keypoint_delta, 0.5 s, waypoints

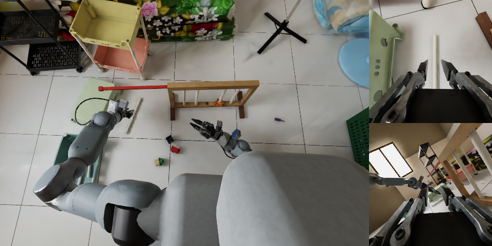R 45 992 290, -87 -22 43, 26 52 81, 33. L -319 1124 405, 16 85 50, 95 -1 -30, 34. Camera 1201, 0 96 28, 100 0 0

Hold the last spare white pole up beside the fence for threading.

R500500500497498495499502502 L511565519495500501504500498
